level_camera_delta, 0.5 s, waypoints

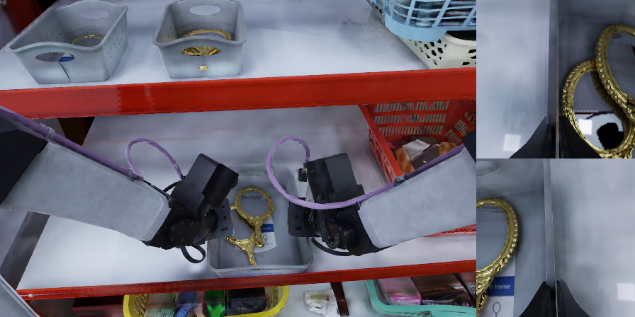R 114 514 402, -16 73 66, 99 16 6, 4. L -67 514 393, 9 77 63, 99 -16 5, 4. Camera 566, -2 67 74, 100 3 0

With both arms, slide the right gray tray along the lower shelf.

R372495497501504498496 L371495495502509503496
